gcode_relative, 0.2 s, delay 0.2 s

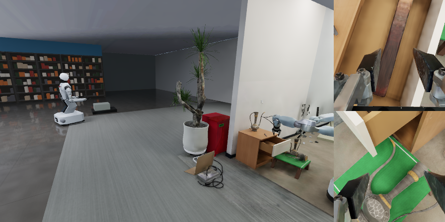R 487 -154 448, 35 44 -83, 77 -64 0, 69. L 578 185 505, 14 -49 -86, -96 -27 0, 39. Camera -285 2298 1271, 83 -50 -24, -51 -86 0

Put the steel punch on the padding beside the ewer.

T1 G91 G1 X1.2 Y-2.7 Z-0.8 A-0.2 B0.0 C-0.4 S70.1
T2 G91 G1 X28.2 Y-6.6 Z0.3 A-0.8 B-0.6 C8.1 S39.7
